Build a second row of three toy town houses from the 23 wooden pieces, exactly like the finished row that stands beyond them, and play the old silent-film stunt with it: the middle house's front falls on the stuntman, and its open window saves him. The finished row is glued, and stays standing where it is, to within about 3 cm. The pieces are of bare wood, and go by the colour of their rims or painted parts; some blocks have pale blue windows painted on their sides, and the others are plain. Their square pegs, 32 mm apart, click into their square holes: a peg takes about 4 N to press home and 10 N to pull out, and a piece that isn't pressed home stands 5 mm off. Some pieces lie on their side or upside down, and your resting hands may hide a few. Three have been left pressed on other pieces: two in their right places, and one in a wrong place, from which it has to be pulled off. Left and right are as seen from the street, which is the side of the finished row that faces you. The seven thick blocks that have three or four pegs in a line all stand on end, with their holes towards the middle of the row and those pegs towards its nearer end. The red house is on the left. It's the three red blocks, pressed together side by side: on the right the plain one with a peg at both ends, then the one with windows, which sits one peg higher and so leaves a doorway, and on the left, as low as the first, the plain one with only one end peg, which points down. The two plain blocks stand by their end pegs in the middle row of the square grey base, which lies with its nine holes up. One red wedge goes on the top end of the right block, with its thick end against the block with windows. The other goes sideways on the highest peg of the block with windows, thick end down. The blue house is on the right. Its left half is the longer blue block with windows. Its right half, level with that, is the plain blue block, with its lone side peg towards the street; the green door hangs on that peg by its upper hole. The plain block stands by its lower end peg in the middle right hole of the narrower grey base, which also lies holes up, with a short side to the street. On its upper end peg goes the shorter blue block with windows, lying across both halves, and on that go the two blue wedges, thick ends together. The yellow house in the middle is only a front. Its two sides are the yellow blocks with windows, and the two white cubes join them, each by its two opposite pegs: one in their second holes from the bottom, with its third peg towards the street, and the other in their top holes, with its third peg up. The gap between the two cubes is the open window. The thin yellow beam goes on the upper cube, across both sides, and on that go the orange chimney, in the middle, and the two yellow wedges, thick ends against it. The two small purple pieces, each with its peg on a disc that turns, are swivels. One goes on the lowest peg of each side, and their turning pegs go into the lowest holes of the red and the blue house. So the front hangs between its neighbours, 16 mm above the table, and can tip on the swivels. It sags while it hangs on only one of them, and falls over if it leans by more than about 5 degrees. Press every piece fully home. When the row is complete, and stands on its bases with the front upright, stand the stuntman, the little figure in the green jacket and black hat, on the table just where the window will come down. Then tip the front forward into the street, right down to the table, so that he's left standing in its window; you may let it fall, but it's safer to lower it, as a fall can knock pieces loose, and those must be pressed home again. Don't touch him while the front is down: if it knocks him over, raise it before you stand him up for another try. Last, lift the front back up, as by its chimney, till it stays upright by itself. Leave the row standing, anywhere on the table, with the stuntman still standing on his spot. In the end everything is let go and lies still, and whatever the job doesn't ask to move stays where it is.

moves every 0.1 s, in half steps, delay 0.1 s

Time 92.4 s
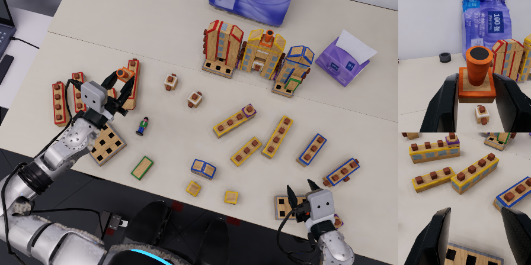C573 R557686276480549585596495526049e549666194 L456658335549502587587502451031e403651258

L506490495
L506488495
L506490495
L506488495
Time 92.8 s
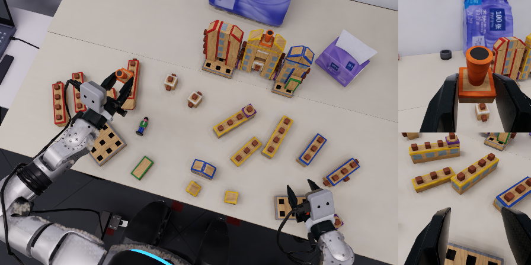C573 R557686276480549585596495526049e549666194 L455659335548503588588501452031e403650258

L506492495
L505496496
hold
hold
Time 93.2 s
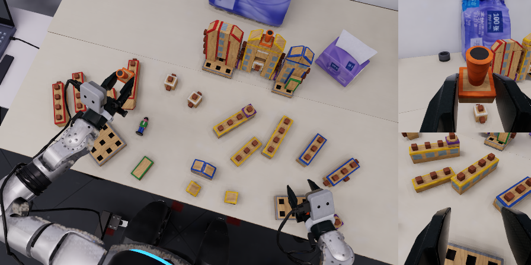C573 R557686276480549585596495526049e549666194 L456657334549502587587501451031e403650258

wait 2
L521512492497502504490
L541524484493506508490
L561534475491508509490
L566544472489508510490
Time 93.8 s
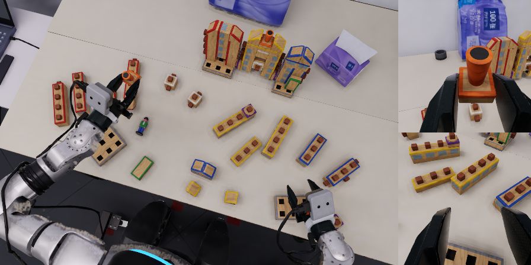C573 R557686276480549585596495526049e549666194 L461659332551505586586501449031e404651259

L564542471489508510490
L564544471490508512490
L567546469490508512490
L571546468490508512490
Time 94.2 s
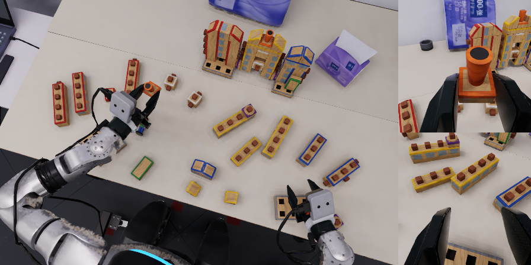C573 R557686276480549585596495526049e549666194 L472665328554513583584501445031e407655264

L549534476494506510490
L549534476494506510490
L557534475494508510490
L574536468492510511490
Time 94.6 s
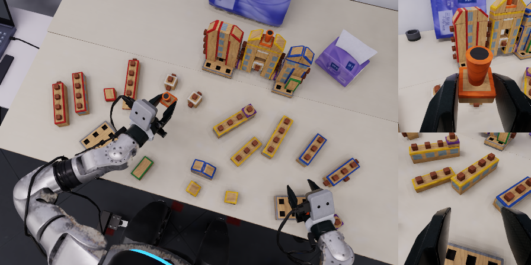C573 R557686276480549585596495526049e549666194 L481671324556520580582502443031e412660267

L549528476494506510490
L547530477494506510490
L555534475494506510490
L573538471493510508490
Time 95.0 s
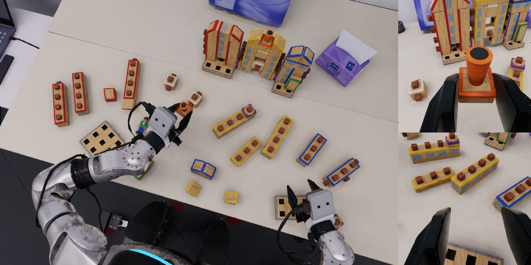C573 R557686276480549585596495526049e549666194 L491676319558526577579502439031e419664271

L548530481495506509490
L547528482495506509490
L557530476495506509490
L572536469494510510490
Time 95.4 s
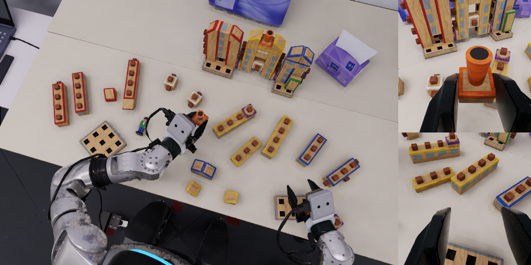C573 R557686276480549585596495526049e549666194 L501682316560533573577502436031e427668273

L548526479497506508490
L547524482497506508490
L559526475495508509490
L576532469494510510490
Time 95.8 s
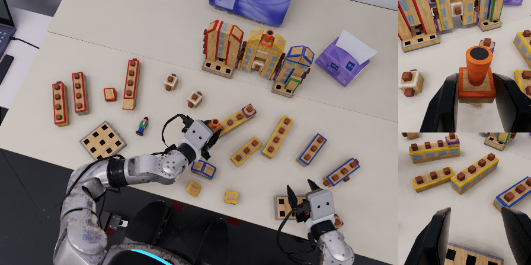C573 R557686276480549585596495526049e549666194 L510687312561539569575502434031e436671275

L548524481497506508490
L548526481497506508490
L556526477497508508490
L565528473497510508490
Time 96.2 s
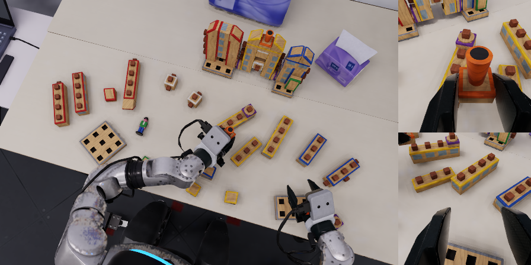C573 R557686276480549585596495526049e549666194 L519693308561545565573501431031e445673275

L550524480499508507490
L540522482501508506490
L533518486502508504490
L530514488501506502490
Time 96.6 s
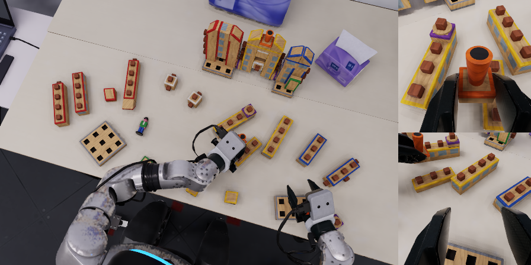C573 R557686276480549585596495526049e549666194 L526699305560551562571502429031e452674274

L528510489503506501490
L527504487503506501490
L525502488504508500490
L523502489504508498490
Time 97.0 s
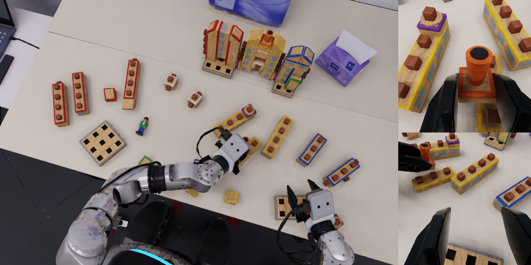C573 R557686276480549585596495526049e549666194 L528703304560553560570502429031e455674273

L524502490504506498490
L525500488504506500490
L521498488504506500490
L514498488504508500490
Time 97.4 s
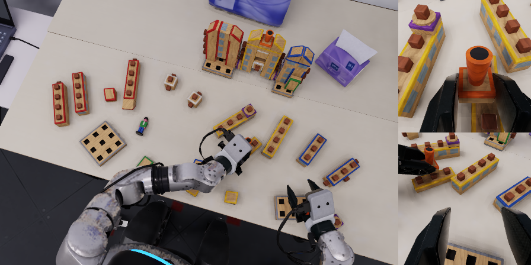C573 R557686276480549585596495526049e549666194 L530704304560553560570501429031e456674272

L513496489503508501490
L514496487503506501490
L512496488504506503490
L511496490504506503490
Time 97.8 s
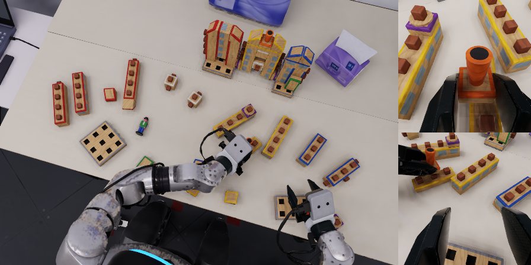C573 R557686276480549585596495526049e549666194 L531704304561552559569501428031e457674272

L511496490503506501490
L506498495
L504498498
hold
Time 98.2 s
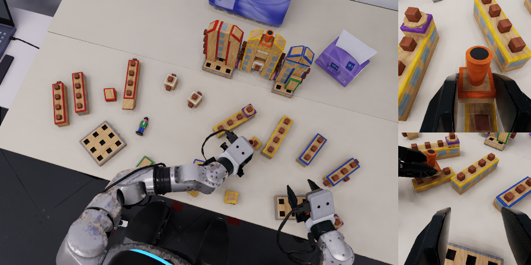C573 R557686276480549585596495526049e549666194 L531704303562552559568502427031e457674272

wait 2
L486482503503502496490
L472466507505502496490
L458440505505506491490
L446430504502506490490
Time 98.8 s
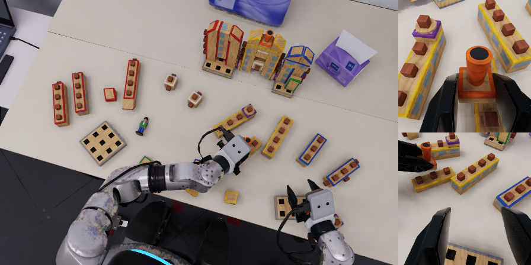C573 R557686276480549585596495526049e549666194 L528701304563550560567504426031e453673274

L429426506501508488490
L422426505502508486490
L423456507502508486490
L428484504502508486490
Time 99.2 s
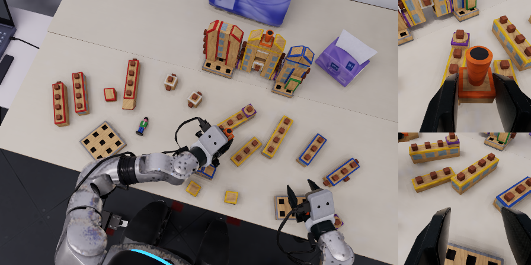C573 R557686276480549585596495526049e549666194 L514690307567545559565504424031e439670276

L439500508503506488490
L444510514507506488490
L449526514507506488490
L451534517507504488490
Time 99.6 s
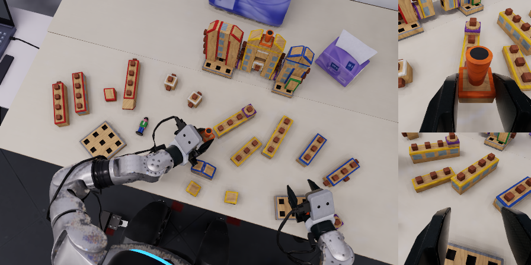C573 R557686276480549585596495526049e549666194 L503693307572542556561500421031e425669272

L452540519508502489490
L450548520509502491490
L462536514508502494490
L475532512506502495490
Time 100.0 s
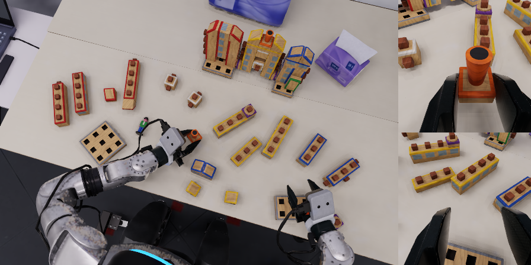C573 R557686276480549585596495526049e549666194 L495701309575536555560499420031e419670266

L481536507505502496490
L483540506
L487532504
L490522503
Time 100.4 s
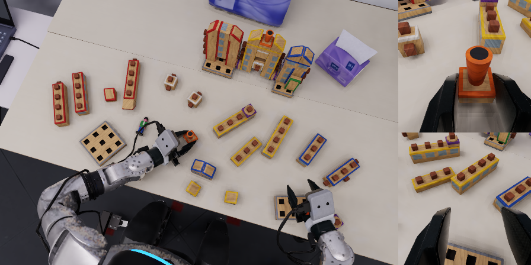C573 R557686276480549585596495526049e549666194 L493707310577533555558500419031e419672264

L490518503
L491514500
L491512500
L493510499500498500519
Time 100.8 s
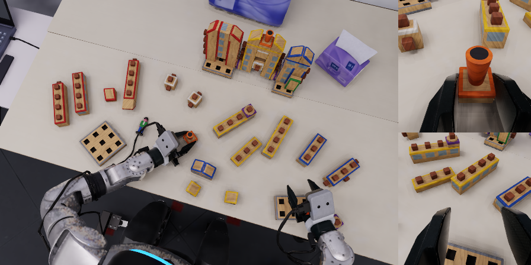C573 R557686276480549585596495526049e549666194 L492710311577533555558500419031e420674263

L493508499500498500519
L493504499498498501516
L491504500
L491504500
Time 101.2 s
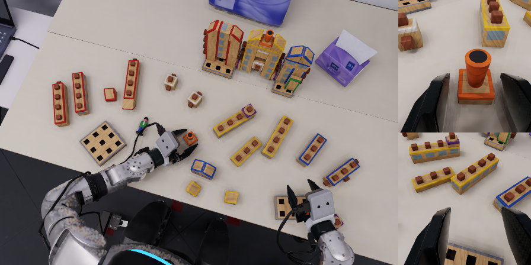C573 R557686276480549585596495526049e549666194 L492710311577532555558500419049e420674263

L493502499
L494502501
L488492495
L481482489
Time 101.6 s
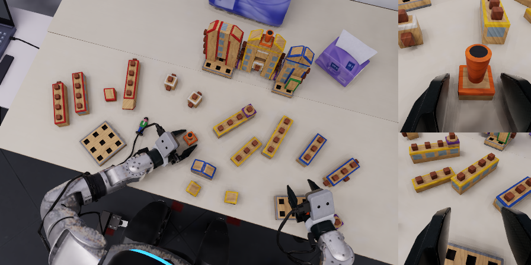C573 R557686276480549585596495526049e549666194 L492711310577533555558500419049e419673262

L470468479
L462458472
L477466480
L496478491
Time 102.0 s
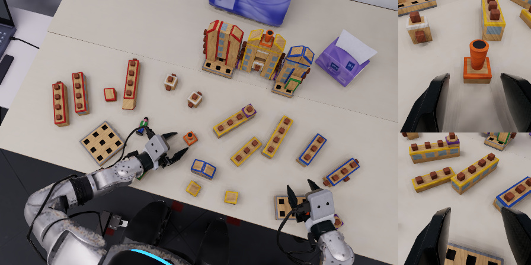C573 R557686276480549585596495526049e549666194 L485706307576534555559501419049e414669261

L504492498
hold
hold
hold
